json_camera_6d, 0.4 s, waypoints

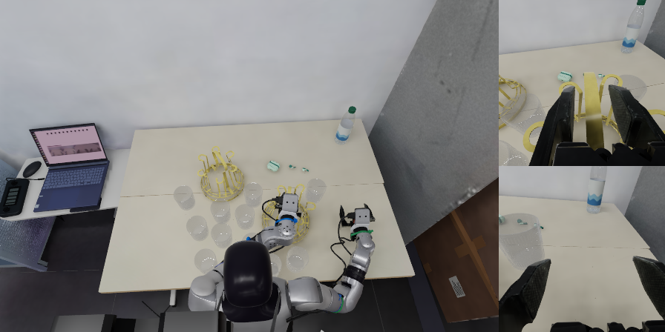R 403 159 1098, 2 -68 73, 99 -8 -10, 82. L 145 106 1022, 17 -65 74, 99 14 -10, 32. Camera 1128, -3 -55 -83
{"right": {"position": [0.403, 0.159, 1.098], "rotation": [-0.128, -0.729, -0.673, 0.992, -0.081, -0.101], "gripper": 0.082}, "left": {"position": [0.145, 0.106, 1.022], "rotation": [0.036, -0.747, -0.664, 0.985, 0.137, -0.102], "gripper": 0.032}}

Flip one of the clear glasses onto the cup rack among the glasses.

{"right": {"position": [0.346, 0.116, 1.070], "rotation": [-0.228, -0.751, -0.620, 0.944, -0.327, 0.048], "gripper": 0.082}, "left": {"position": [0.143, 0.101, 1.011], "rotation": [0.026, -0.747, -0.664, 0.986, 0.127, -0.105], "gripper": 0.032}}
